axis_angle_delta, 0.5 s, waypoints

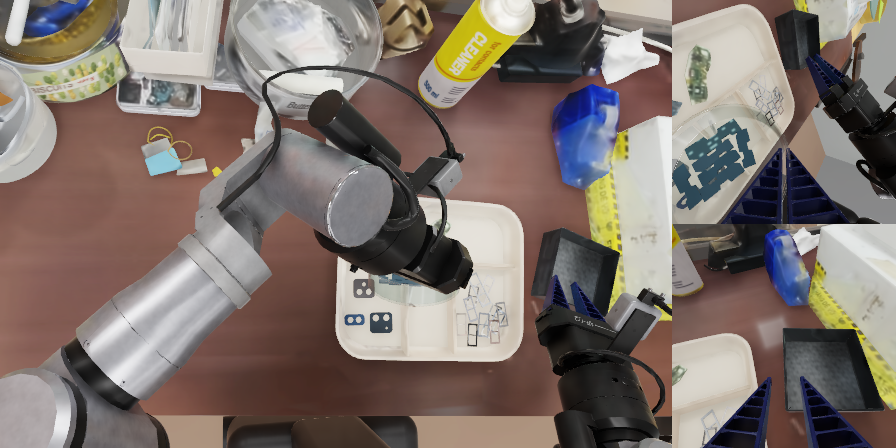R 314 -255 82, 78 -27 -57, -33 -94 0, 30. L 320 -53 142, -26 -74 -62, -34 -53 77, 6. Camera 313 214 720, 13 -21 -97, -3 -98 20

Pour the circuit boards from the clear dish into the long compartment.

right position: 0.0 0.0 0.0; rotation: -0.04 -0.79 -0.61 0.1; gripper: 3.1
left position: 0.0 -0.6 0.0; rotation: -0.01 0.99 -0.16 1.8; gripper: 0.0
